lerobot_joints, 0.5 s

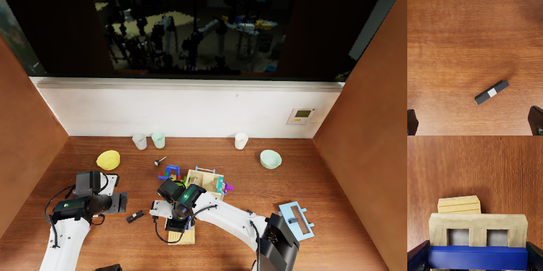R joints 55 94 76 -54 -6 -32, 195 58 151, 7 31 -95, 100 -7 6, 66. L joints 10 58 56 -58 5 9, 246 283 199, 48 0 -87, 2 -100 0, 84. Camera -57 -32 886, 69 -3 -73, -1 -100 3
{"right_j1.pos": 54.7, "right_j2.pos": 93.7, "right_j3.pos": 75.5, "right_j4.pos": -54.4, "right_j5.pos": -6.1, "right_j6.pos": -31.6, "right_grip.pos": 70, "left_j1.pos": 10.5, "left_j2.pos": 58.3, "left_j3.pos": 56.2, "left_j4.pos": -58.4, "left_j5.pos": 4.6, "left_j6.pos": 8.8, "left_grip.pos": 90}

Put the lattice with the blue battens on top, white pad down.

{"right_j1.pos": 56.9, "right_j2.pos": 98.1, "right_j3.pos": 68.1, "right_j4.pos": -44.0, "right_j5.pos": -7.0, "right_j6.pos": -34.4, "right_grip.pos": 58, "left_j1.pos": 10.5, "left_j2.pos": 58.3, "left_j3.pos": 56.2, "left_j4.pos": -58.4, "left_j5.pos": 4.6, "left_j6.pos": 8.8, "left_grip.pos": 90}
